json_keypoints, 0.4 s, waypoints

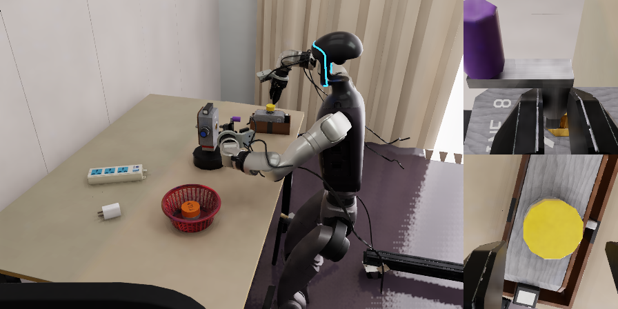R 297 -310 140, 23 12 -97, 45 -89 0, 53. L 367 13 150, 44 -90 -1, -1 1 -100, 13. Camera -97 1120 756, 32 -80 -51, -93 -37 0
{"right": {"points": [269.3, -324.1, 256.2, 280.4, -277.2, 140.4, 313.2, -342.8, 140.2]}, "left": {"points": [314.5, 120.7, 151.6, 366.7, 12.9, 133.3, 367.2, 12.6, 166.8]}}

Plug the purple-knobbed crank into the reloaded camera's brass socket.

{"right": {"points": [269.3, -324.1, 256.2, 280.2, -276.9, 140.4, 313.3, -343.2, 140.2]}, "left": {"points": [327.8, 115.5, 145.2, 375.7, 5.5, 134.5, 375.8, 5.5, 154.5]}}
